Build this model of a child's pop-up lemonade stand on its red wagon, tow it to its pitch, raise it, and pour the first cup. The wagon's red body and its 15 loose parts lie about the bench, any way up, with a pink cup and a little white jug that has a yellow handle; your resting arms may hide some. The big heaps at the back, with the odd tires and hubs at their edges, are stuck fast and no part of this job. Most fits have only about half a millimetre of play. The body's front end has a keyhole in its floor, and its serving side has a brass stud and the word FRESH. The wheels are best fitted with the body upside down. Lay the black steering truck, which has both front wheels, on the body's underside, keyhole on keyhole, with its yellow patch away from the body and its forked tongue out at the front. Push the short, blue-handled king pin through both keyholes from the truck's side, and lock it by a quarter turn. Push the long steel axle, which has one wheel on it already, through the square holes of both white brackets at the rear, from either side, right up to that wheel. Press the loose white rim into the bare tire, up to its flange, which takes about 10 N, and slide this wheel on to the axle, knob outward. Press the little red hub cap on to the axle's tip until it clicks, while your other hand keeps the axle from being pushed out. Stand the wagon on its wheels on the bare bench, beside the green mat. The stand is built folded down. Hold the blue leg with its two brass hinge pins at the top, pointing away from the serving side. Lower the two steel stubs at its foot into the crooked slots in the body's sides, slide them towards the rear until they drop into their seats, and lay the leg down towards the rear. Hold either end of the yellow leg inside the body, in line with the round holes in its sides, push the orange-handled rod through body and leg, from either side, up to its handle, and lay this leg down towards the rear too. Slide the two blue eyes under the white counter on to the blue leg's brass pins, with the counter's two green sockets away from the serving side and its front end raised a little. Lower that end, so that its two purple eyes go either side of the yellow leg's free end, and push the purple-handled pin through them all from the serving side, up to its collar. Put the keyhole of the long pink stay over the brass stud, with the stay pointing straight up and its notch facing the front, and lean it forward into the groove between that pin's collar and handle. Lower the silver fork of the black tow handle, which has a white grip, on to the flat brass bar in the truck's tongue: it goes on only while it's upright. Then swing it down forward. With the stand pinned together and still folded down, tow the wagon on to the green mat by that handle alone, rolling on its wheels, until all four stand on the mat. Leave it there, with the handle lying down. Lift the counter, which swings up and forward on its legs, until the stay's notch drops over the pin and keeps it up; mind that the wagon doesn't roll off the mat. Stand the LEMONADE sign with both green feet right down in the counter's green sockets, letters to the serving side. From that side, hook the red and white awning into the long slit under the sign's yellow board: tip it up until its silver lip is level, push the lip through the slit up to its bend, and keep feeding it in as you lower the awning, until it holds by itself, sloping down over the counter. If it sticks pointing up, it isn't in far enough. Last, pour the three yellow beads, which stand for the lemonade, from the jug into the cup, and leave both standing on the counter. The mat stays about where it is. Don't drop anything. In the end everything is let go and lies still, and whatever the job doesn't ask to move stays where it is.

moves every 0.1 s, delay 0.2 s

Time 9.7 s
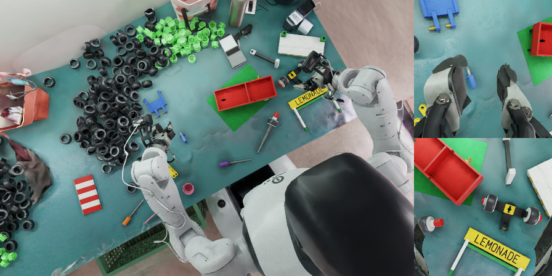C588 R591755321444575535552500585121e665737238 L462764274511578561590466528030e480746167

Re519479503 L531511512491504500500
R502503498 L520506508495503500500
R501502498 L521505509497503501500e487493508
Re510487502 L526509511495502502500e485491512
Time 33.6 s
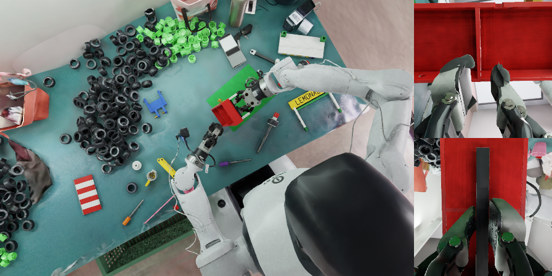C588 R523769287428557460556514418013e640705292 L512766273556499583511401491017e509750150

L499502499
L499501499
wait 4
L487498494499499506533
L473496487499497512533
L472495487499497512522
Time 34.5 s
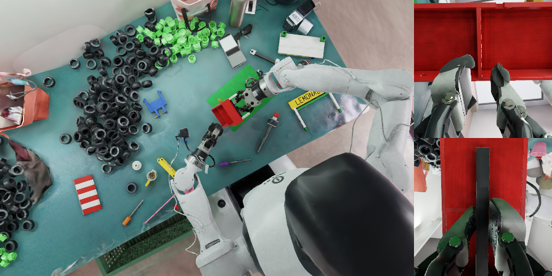C588 R523769287428557460556514418013e640705292 L510766272556501583514401493028e508749149

L474495488499497514506
L472494487498497517500
L472494487498497518500
L474494488498497519500
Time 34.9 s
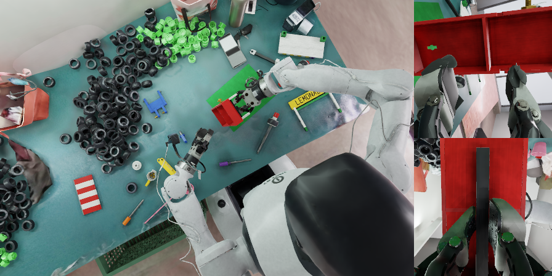C588 R523769287428557460556514418013e640705292 L499765267551513585532405495049e504748144

L475495488497498519500
L474494488497499518500
L474494488497500518500
L475495488497500519500
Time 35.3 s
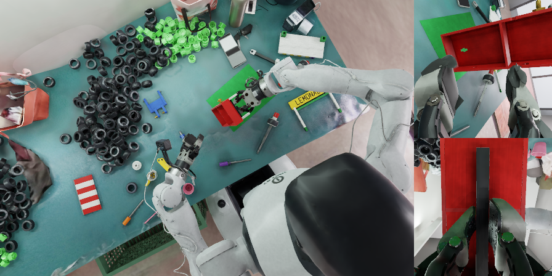C588 R523769287428557460556514418013e640705292 L487763262541531586559419501049e498744137

L475495488496501519500
L475494488495501518500
L474494488495501518500
L475494488495502518500
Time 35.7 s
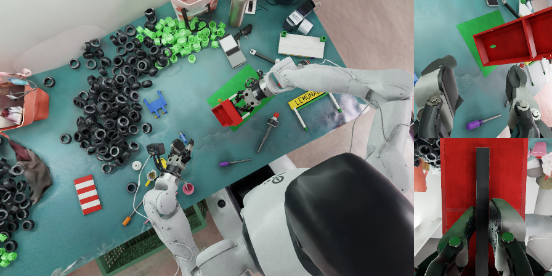C588 R523769287428557460556514418013e640705292 L476761257531546583579439505049e492740134

L475495488495503517500
L475494488494504517500
L474495488494504518500
L474493489494504518500e484491499
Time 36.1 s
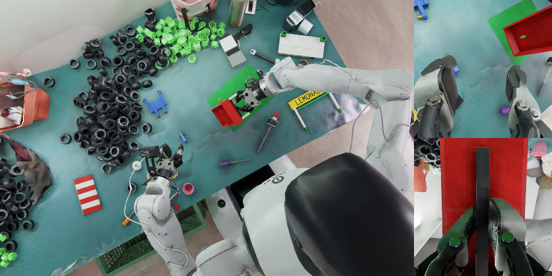C588 R523769287428557460556514418013e640705292 L466760251521560577592461505049e485736131

L473494488493504517500
L474493489494505515500
L483495493496503509500
L485496494497502506500
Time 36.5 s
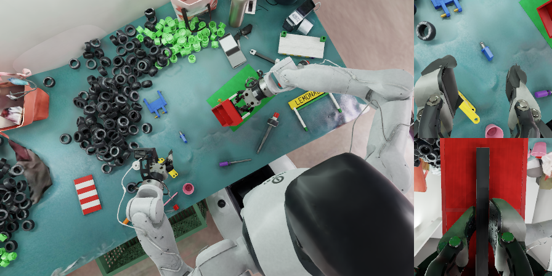C588 R523769287428557460556514418013e640705292 L455757246510571570599485501049e478732130

L485497494497502506500
L485497495498501505500
L489498496498501504500e490489496
L491499496498501503500e490488495
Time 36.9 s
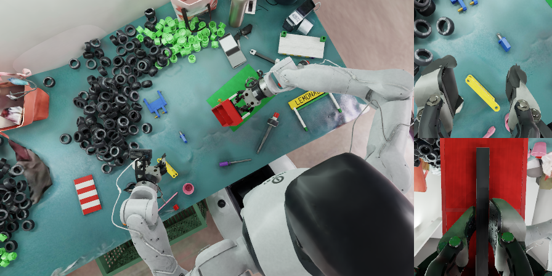C588 R523769287428557460556514418013e640705292 L450756244506574567600493499049e473729130

L492500496498501503500
L492500496498501502500
L493499496499501502500
L492499497499501503500
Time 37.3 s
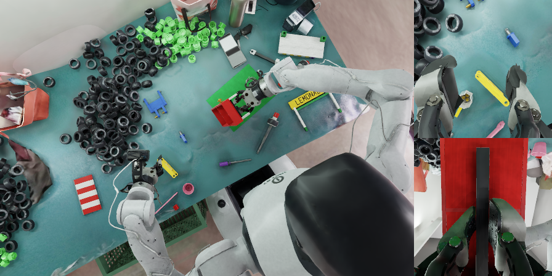C588 R523769287428557460556514418013e640705292 L446755242504576565600497498049e471726129

L495500498
L497500499e496494497
Le497494497
hold
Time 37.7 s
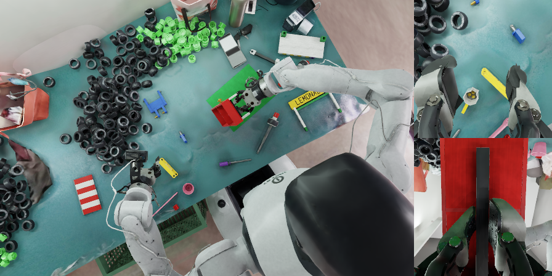C588 R523769287428557460556514418013e640705292 L445755242502577564600500497049e470724128

hold
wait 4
R495488498507498501490
R490475495515496502490
R487476495518495503490
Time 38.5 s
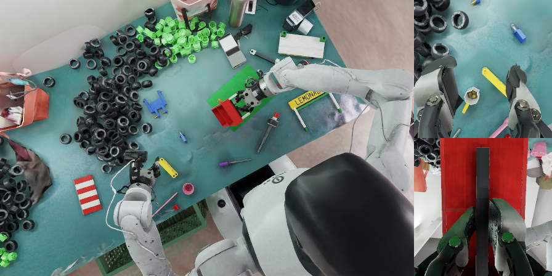C588 R523768286429559462557517420013e640704292 L444755241502577564600500497049e469723128

R490486496518495503490
R493496496517494502490
R492498495517493502490
R492500496517494501490
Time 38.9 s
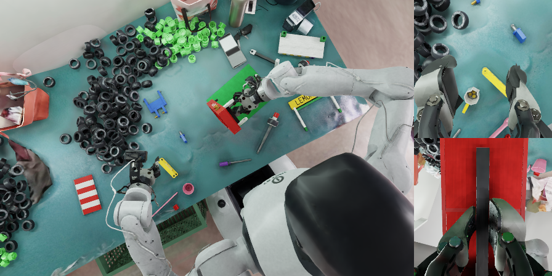C588 R519762285429564471561536430013e640702293 L444755241502577564600500497049e469723128

R493500495517494500490
R493499495517493500490
R492499495517493500490
R492499496517493500490
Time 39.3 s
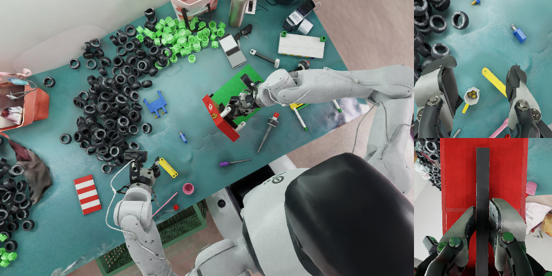C588 R516762284431570483567554450013e637700294 L444755241502577564600500497049e469723128

R492500496517492499490
R493500496517492498490
R493500496517492498490e487501503
R492499496516492498490e485501503
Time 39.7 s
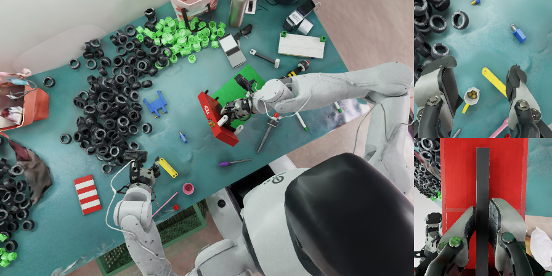C588 R513762282433574493573563472013e632699296 L444755241502577564600500497049e469723128

R491499496516492498490
R492499496516492497490
R492500497516492496490
R492499497517492496490
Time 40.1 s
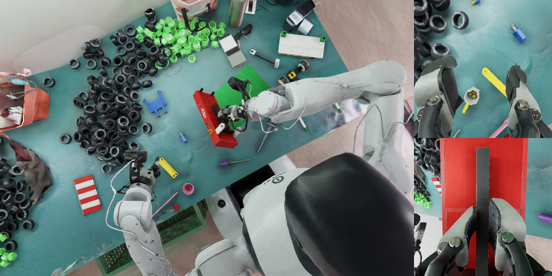C588 R510762281437578503577563496013e626698297 L444755241502577564600500497049e469723128

R492499497517491496490
R492502497516491495490
R493504498516492495490e472479502
R494516500516491494490e470481500
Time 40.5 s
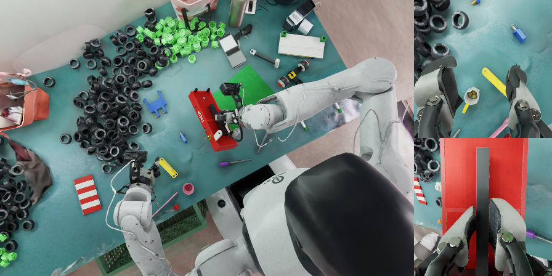C588 R507762279442580514581555520013e616694298 L444755241502577564600500497049e469723128

R496527503516491493490
R498534502515492493490
R497535500515491493490
R498536499515491492490e462495491
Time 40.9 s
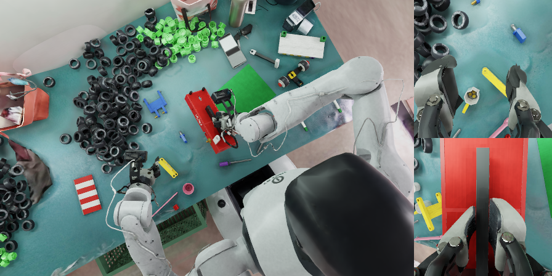C588 R505771279447581525581541541013e604690297 L444755241502577564600500497049e469723128

R498536500515491491490e459493488
R497534503515491491490
R496533504515491492490
R498521502509495495490e473497488
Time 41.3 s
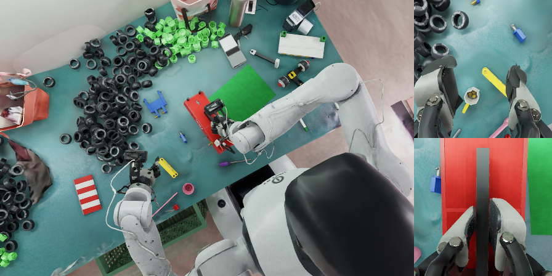C588 R504786278453582534579521558013e590690293 L444755241502577564600500497049e469723128

R499518500507496495490e474494487
R496517506510494495490
R497518504509495495490
R499514502506497496490
